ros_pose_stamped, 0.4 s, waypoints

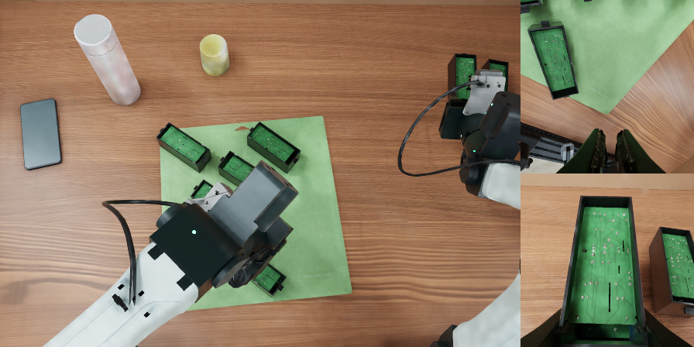R 481 -354 72, 85 -13 -51, -11 -99 6, 40. L 187 31 185, 19 -33 -93, 68 -64 36, 5. Camera 45 49 863, 35 -1 -94, -2 -100 1
right_pose: {position: {x: 0.4806, y: -0.3542, z: 0.0723}, orientation: {x: 0.869, y: -0.034, z: 0.491, w: 0.055}}
right_gripper: {position: 0.0398}
left_pose: {position: {x: 0.1871, y: 0.0315, z: 0.1852}, orientation: {x: 0.906, y: 0.378, z: 0.023, w: 0.189}}
left_gripper: {position: 0.0050}

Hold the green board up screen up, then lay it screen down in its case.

right_pose: {position: {x: 0.4759, y: -0.3119, z: 0.1473}, orientation: {x: 0.784, y: 0.099, z: 0.607, w: 0.080}}
right_gripper: {position: 0.0292}
left_pose: {position: {x: 0.2083, y: 0.0184, z: 0.2188}, orientation: {x: 0.892, y: 0.352, z: 0.140, w: 0.247}}
left_gripper: {position: 0.0040}
